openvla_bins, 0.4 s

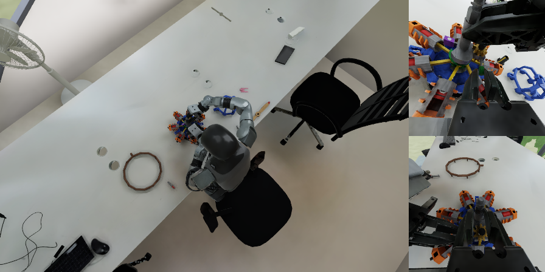R -99 -91 1191, -73 60 34, -54 -80 26, 17. L -47 -64 1223, -30 -64 70, 77 -60 -22, 9. Camera 1235, -1 -30 -95

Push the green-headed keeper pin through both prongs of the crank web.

128 128 128 128 128 128 0 125 124 129 128 128 128 0
